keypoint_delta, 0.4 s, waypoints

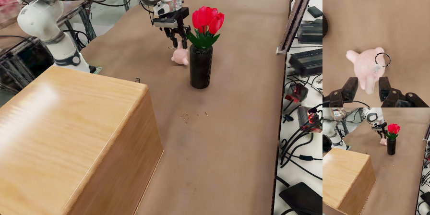R 35 560 904, 13 99 -4, -82 13 55, 37. Camera 652, -9 75 65, 99 12 0

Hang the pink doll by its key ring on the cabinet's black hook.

R500500500496500502503499497
